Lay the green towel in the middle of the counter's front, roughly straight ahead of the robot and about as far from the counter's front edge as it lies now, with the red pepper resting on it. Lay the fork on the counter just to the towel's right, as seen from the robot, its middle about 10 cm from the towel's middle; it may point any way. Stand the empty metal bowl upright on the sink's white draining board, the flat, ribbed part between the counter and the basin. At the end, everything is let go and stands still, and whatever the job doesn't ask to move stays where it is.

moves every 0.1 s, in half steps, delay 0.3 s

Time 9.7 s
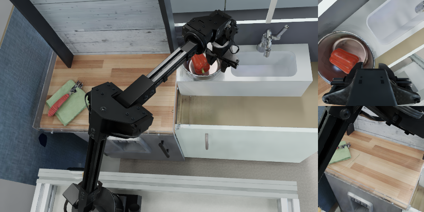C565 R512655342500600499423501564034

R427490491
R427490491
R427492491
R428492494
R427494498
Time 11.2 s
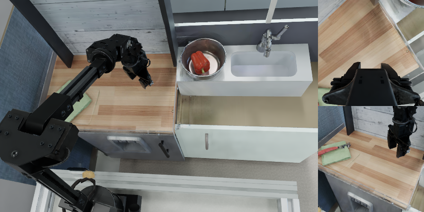C565 R461657336499600499425500566039

R427504496
R427502496503496499500
R427502498
R427504496
R426506493
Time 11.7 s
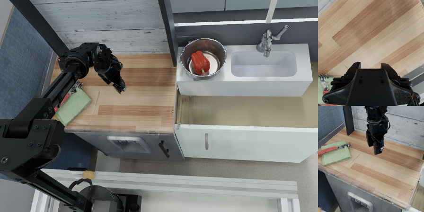C565 R444660335499600499425500567039

R426506493
R427506496501496498500
R428508494
R426510493
R428508494
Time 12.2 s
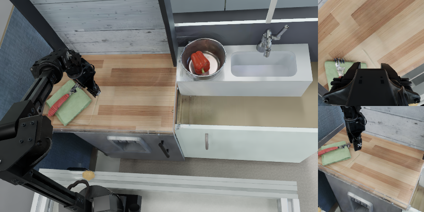C565 R427661334499600501426499567039

R454504499
R461504500
R459502499
R457504498
R468502499
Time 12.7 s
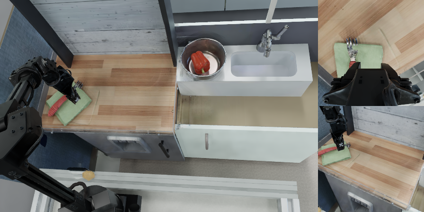C565 R413664332499600499425500566039

R476504500
R479508502
R480508500
R482506501500500500500
R482506501
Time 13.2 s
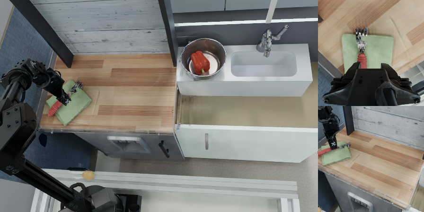C565 R406665332499600499425500566039

R482506501
R483506499
R487502501
R493500501
R495498502
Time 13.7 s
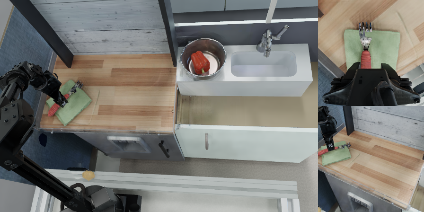C565 R402667331500600499426501567039

R496498500
R496498500
R495496502
R497498501
hold
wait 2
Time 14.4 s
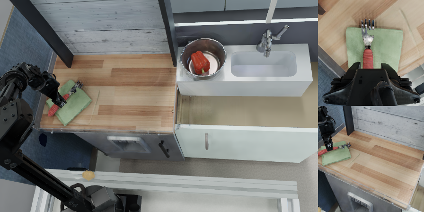C565 R401668331499600499425500567039

R495514502500498500500
R492528503500496500500
R494532499
R498526499
R501512498500498500461
R502504496498498499461
R501500498498498499475
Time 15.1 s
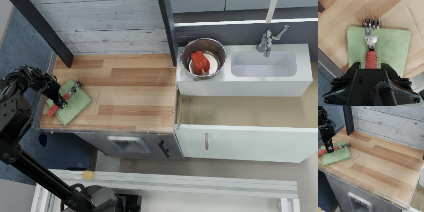C565 R400672332499600500425500566039

R501500498500500500479
R502502496500500500479
R501500498498498499479
R499484502
R501472498
R500464500
R498460504
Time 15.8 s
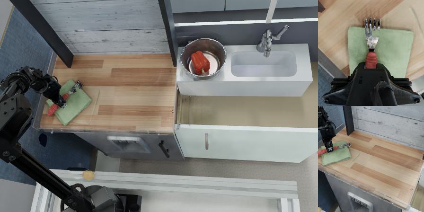C565 R400673332499600500424499566021

R498472504
R499486502
R499492502
R500494500
R500494500
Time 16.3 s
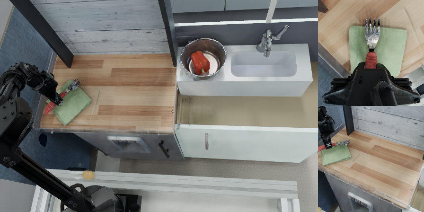C565 R400668332500600499425501566021

R499494502
R500496500
hold
hold
hold
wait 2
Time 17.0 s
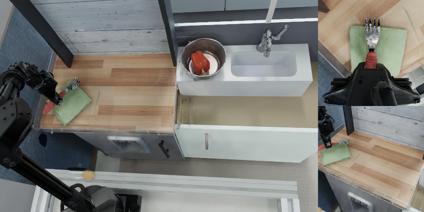C565 R400667332499600499424500566021

R527500499500494500490
R551502494500486500490
R565498496502488501490
R577502500500492500490
R577502500502490501490
R575504499502490501490
R576502497499492502490
